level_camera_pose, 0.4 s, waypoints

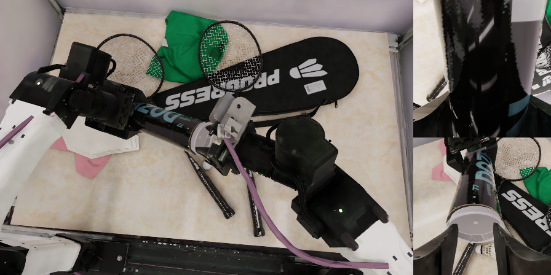R -5 479 124, -84 32 44, 47 2 88, 41. L -165 603 215, 17 96 24, 30 -28 91, 62. Camera 776, -1 97 26, 100 1 0
R499620281416532544547502588041 L459651304517596524530472591062

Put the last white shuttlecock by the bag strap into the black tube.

R497623282424549542548501588053 L459650303519595523531471591020
